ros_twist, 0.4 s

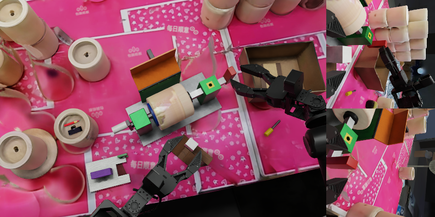R 466 -292 189, 70 54 -47, 61 -79 0, 55. L 280 -74 195, 55 -77 -31, -81 -58 0, 65. Camera 213 28 1021, 24 -6 -97, -25 -97 0

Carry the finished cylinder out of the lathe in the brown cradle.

right_twist: {linear: {x: 0.000, y: 0.000, z: 0.000}, angular: {x: 0.00, y: 0.00, z: 0.00}}
right_gripper: {position: 0.055}
left_twist: {linear: {x: 0.006, y: -0.011, z: -0.010}, angular: {x: 0.00, y: 0.00, z: 0.00}}
left_gripper: {position: 0.024}
